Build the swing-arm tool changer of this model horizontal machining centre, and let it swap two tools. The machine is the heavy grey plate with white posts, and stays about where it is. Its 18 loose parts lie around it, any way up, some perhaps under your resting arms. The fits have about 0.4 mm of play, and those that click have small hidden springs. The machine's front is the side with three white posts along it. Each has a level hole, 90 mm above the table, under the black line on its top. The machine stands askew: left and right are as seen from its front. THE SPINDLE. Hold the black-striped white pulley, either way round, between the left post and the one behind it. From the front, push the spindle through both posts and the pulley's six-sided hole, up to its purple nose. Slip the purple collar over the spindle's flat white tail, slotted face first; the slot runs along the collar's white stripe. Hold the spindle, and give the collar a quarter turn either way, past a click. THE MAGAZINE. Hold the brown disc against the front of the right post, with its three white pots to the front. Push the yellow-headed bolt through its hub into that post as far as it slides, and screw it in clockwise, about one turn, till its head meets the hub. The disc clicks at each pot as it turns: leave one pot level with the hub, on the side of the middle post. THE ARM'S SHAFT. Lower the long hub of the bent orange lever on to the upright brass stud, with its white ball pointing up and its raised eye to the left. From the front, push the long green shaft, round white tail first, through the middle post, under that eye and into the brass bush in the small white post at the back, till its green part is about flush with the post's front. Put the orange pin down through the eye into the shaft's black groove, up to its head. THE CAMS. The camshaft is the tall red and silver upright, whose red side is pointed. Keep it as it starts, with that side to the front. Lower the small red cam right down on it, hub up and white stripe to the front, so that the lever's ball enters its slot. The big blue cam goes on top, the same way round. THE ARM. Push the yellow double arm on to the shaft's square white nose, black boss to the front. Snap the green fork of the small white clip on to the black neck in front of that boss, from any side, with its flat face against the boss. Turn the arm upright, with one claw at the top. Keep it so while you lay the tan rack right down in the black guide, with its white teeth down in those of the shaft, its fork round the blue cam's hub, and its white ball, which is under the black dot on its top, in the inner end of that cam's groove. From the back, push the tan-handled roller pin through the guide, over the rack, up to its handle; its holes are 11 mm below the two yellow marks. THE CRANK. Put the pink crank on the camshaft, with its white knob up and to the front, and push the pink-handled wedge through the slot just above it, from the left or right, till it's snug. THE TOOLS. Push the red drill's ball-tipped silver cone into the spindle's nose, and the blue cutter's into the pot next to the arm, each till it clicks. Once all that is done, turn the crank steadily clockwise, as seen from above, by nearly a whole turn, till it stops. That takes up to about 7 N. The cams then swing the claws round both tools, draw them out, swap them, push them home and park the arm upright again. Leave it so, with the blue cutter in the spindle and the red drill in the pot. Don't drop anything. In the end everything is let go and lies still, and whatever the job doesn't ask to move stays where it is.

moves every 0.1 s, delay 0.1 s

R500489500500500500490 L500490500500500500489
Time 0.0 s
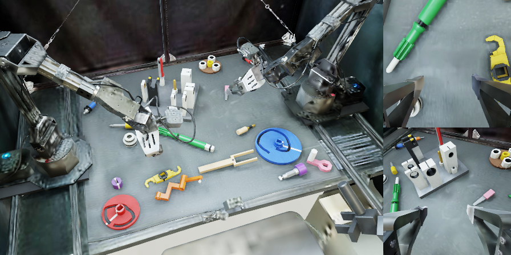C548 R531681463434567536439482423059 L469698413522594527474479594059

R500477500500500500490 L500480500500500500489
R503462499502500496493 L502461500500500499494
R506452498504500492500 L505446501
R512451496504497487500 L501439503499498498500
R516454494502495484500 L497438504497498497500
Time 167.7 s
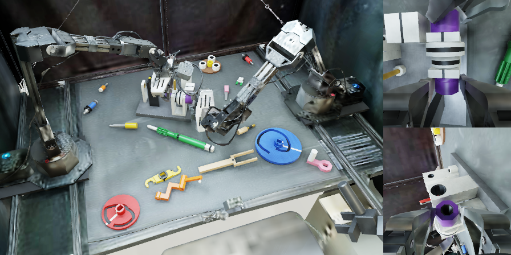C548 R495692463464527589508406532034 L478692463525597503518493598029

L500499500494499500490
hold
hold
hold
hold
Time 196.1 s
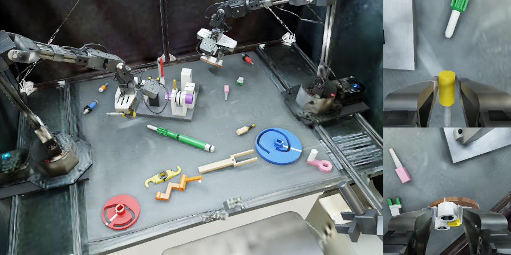C548 R519692516487599498585510449030 L445700447509600500509499600019

R496499489484519503490
R495499489484519503490
R494499489484518503490
R494498489484518503490
R495498489484518503490
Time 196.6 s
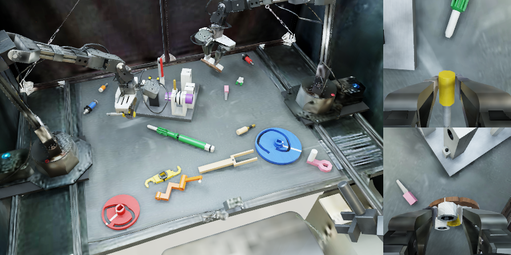C548 R517691512480596481569500428030 L445700447509600500509499600019

R495498489484519503490
R495499489483519503490
R497500488482518503490
R498500488482518503490
R498501486482519503490
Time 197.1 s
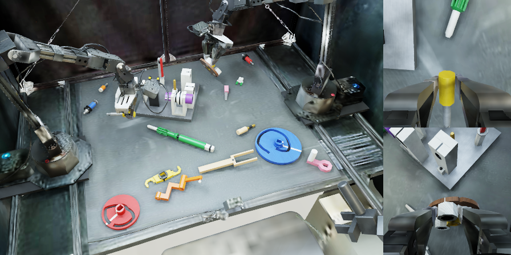C548 R514689508467588465548484414030 L445700447509600500509499600019

R497500486482519503490
R497498487483518504490
R497496488483518504490
R497495488483518505490
R497495488483519505490
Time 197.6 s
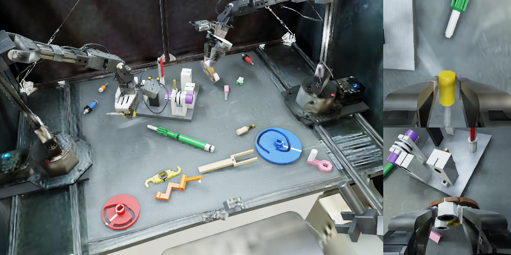C548 R512688504453577457529467410030 L445700447509600500509499600019

R497495489483519505490
R496495488482518505490
R497496489482518505490
R496495488482518506490
R496496490483518506490
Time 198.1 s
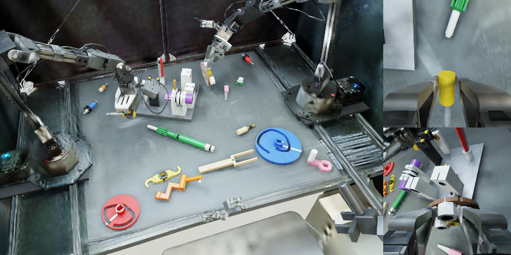C548 R510685499434560455509446416030 L445700447509600500509499600019

R496496490483518506490
R497496490483518506490
R497495490484517506490
R496496490484517506490
R495497491485516506490
